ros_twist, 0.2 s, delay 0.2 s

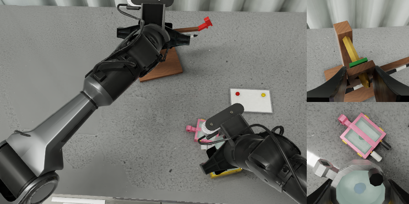R 212 -127 93, 36 15 -92, 50 -86 6, 58. L 454 34 205, 78 -8 -62, -10 -99 1, 29. Camera -1 -5 715, 46 7 -88, 6 -100 -4

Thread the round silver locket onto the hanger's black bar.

right_twist: {linear: {x: 0.000, y: 0.000, z: 0.000}, angular: {x: 0.00, y: 0.00, z: 0.00}}
right_gripper: {position: 0.017}
left_twist: {linear: {x: -0.005, y: 0.003, z: 0.018}, angular: {x: 0.03, y: -0.04, z: 0.03}}
left_gripper: {position: 0.000}
